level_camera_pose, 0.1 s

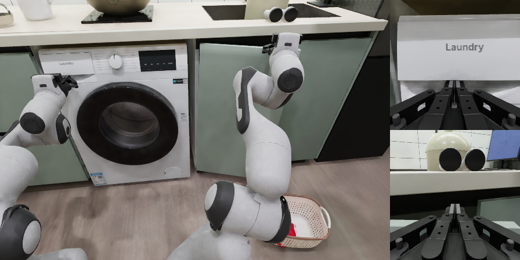R 327 283 900, 18 0 98, 98 0 -18, 2. L -540 410 868, -13 1 99, 99 0 13, 2. Camera 1157, 0 62 78, 100 0 0
R582571475518500598598500482002 L365603467487501599599500513002

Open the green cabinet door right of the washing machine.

R579572462529502596596500471001 L366602462487500599599500513002
